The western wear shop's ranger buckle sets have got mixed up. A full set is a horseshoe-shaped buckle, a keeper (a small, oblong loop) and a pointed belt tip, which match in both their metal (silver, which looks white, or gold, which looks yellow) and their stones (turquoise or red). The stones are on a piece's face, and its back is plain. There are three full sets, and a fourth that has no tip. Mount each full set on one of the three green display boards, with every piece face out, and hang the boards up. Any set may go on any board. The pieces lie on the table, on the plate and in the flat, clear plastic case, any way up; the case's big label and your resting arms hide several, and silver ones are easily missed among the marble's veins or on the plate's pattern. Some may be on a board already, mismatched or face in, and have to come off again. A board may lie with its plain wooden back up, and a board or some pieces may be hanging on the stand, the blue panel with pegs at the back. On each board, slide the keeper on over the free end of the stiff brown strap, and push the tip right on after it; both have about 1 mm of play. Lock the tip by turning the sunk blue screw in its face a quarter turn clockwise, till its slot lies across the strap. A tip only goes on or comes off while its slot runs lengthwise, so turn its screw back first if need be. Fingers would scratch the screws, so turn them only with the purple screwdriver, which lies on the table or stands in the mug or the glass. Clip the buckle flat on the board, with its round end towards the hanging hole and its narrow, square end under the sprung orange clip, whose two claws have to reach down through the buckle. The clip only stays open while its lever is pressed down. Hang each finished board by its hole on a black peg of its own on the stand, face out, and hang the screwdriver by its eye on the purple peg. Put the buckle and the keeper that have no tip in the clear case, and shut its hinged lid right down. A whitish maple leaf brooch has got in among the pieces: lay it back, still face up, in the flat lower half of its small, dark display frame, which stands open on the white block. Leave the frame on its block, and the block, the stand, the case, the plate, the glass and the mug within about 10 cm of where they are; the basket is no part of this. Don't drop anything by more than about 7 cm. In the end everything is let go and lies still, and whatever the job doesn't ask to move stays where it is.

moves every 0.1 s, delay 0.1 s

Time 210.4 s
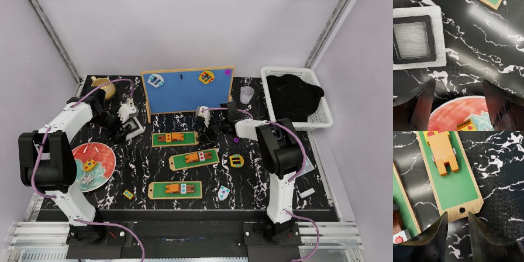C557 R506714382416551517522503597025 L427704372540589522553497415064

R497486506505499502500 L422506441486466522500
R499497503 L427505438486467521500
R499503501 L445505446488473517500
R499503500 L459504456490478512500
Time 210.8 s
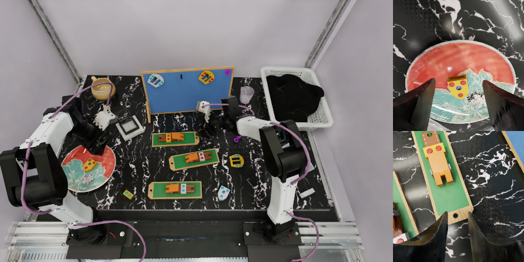C557 R505708384415549520522499598025 L405703358517596522577501436064

R499503500 L475505471493486509500
R499503500 L485507479494491506500
R499503500 L490507484495495505500
R499503500 L492506486495496505500
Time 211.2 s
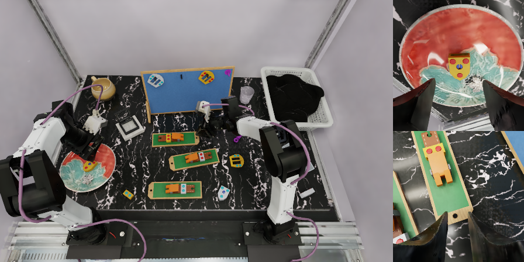C557 R505708384415548520522498597025 L399703352510597520584502446064

R499504499 L492506487495496505500
R499504499 L492505487495496505500
R500504498 L493504489496497504500
R500504498 L495502493498498503500
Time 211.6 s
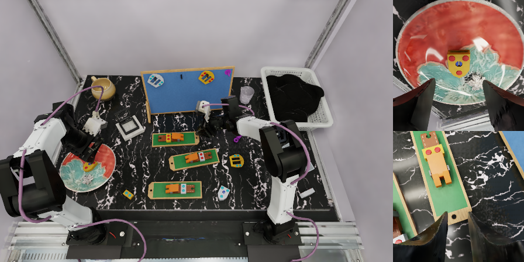C557 R505707385415548521522497597025 L398704350508598517585503447064

R500504498 L496501496
R500503498 L498500499
R500502499
hold
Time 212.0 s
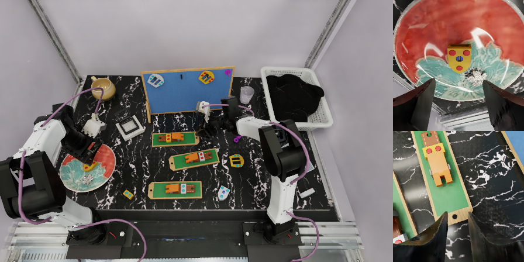C557 R505708385415548520522498598025 L397704348505599516586504449064

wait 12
L501505506504501498500
L501509511507501496500
L501518511509501494500
L500525508509502494500
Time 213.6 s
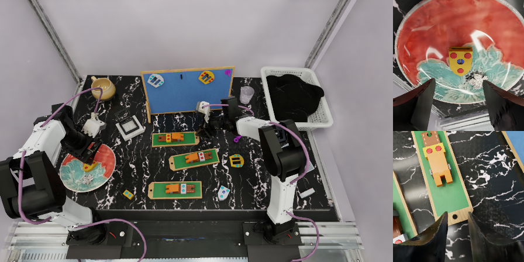C557 R505708384415548520522498598025 L397705349507598519586504450064

L500527505507502495500
L500525505506502497500
L501522506504503498500
L503523505502503499500
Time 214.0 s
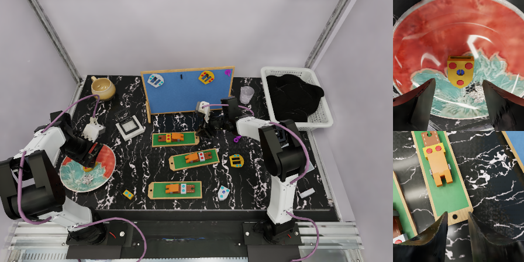C557 R505708384415548520522498598025 L397712349511597524587503450064

L503521502
L504519499499502499500
L504513499
L503509501
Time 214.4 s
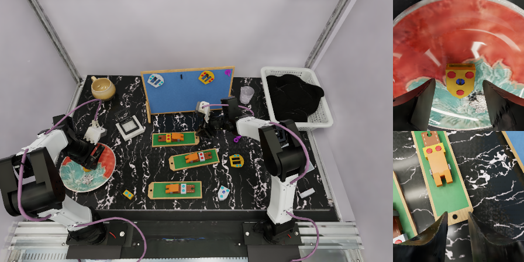C557 R505708384415548520522498598025 L397716349511596524586502450064

L503508500
L504508499
L504507499
L504507499
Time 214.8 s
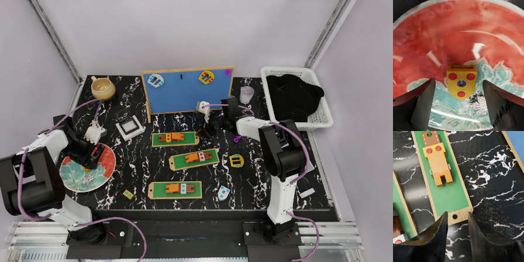C557 R505708384415548520522498598025 L397717350511596525586503450064

L503507499
L502504499
L501502500
hold
